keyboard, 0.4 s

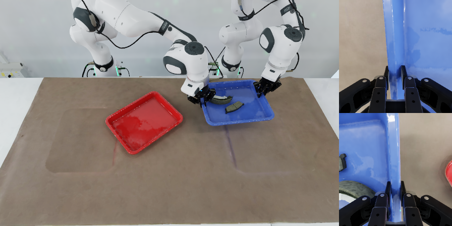R 184 783 620, 25 97 1, -96 25 -10, 18. L 491 782 687, 3 100 -1, -100 3 -9, 22. Camera 897, 2 81 58, 100 -2 0

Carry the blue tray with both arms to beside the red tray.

R> a10 f37 s5 x18 L> a11 f38 s7 x22
